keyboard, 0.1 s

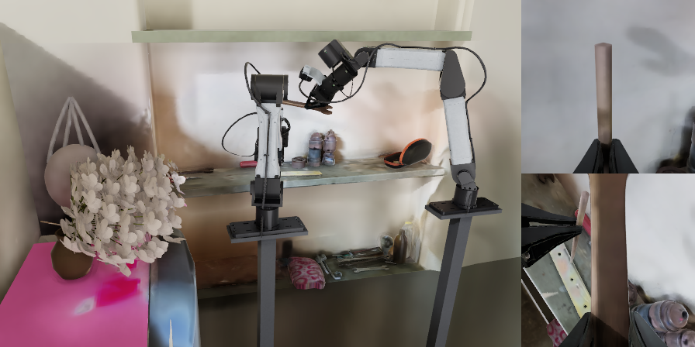R 163 258 1345, -56 66 50, 38 -33 86, 23. L 48 353 1379, 7 -9 99, 100 2 -7, 7. Camera 531, 0 35 94, 100 -1 0

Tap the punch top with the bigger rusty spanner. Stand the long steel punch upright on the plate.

R> x23 L> x7
